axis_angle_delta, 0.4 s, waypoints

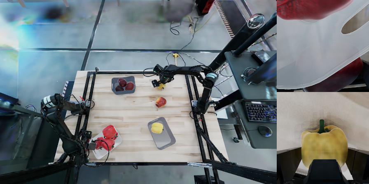R 238 -178 35, 14 6 -99, -40 92 0, 69. L -256 387 35, -2 16 -99, -99 10 3, 73. Camera -254 15 932, 42 0 -91, 0 -100 -1

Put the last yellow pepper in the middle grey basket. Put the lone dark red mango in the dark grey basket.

right position: -2.2 -0.4 4.7; rotation: 0.01 0.09 1.00 3.0; gripper: 2.8
left position: -0.5 -0.6 5.3; rotation: -0.23 0.67 -0.71 0.3; gripper: 3.3
